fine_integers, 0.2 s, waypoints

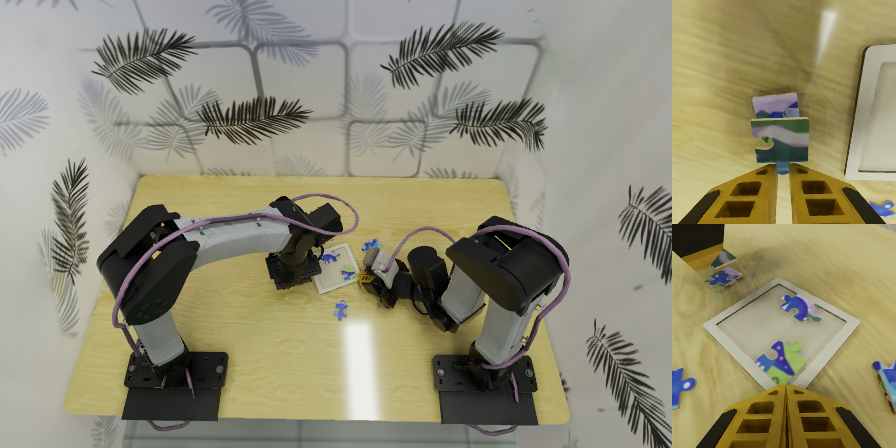R 206 -72 15, 37 80 -48, 91 -42 0, 0. L 184 82 39, -5 7 -100, 34 -94 -8, 7. Camera -123 -16 866, 48 1 -88, 1 -100 0
20606,-7174,1546,-19410,-12459,-11571,0,18366,8227,3933,-30186,-5261,503,692

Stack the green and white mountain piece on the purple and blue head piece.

19612,-8028,-170,-20140,-12486,-10583,0,18413,8900,3965,-30647,-5454,99,276
